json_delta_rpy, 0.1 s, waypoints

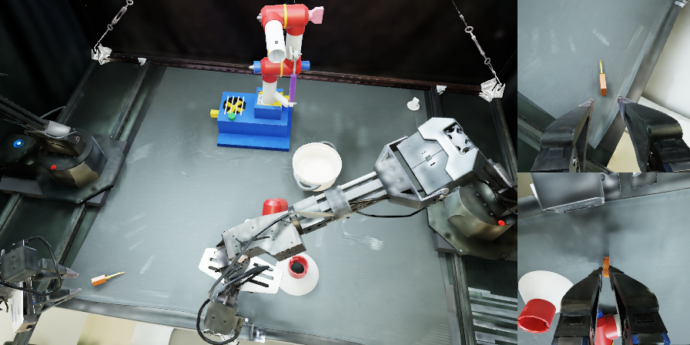R -224 12 29, 0 0 -100, 18 98 0, 6. L -282 352 50, 38 -61 -69, -84 -55 2, 29. Camera -426 -59 777, 53 9 -84, 15 -99 -2

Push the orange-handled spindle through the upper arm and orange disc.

{"right": {"position": {"x": 0.0, "y": -0.8, "z": 0.0}, "rotation": {"roll": -0.1, "pitch": -0.1, "yaw": -0.1}, "grip": 0.00}, "left": {"position": {"x": 9.5, "y": -13.3, "z": -18.0}, "rotation": {"roll": 0.7, "pitch": -0.6, "yaw": 0.6}, "grip": 0.42}}
